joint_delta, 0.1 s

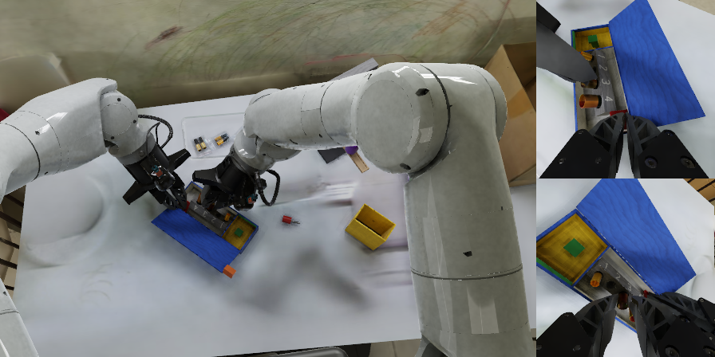R joints 19 -91 -67 -85 9 -37 -8, 363 58 46, -23 51 -83, 4 86 51, 19. L joints -7 -65 51 -68 -40 -39 -61, 371 125 28, -44 -32 -84, -57 82 0, 0. Camera 102 -4 864, 34 -6 -94, -12 -99 2

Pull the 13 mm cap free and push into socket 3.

R542529489471528482514515 L500500500499500500500500
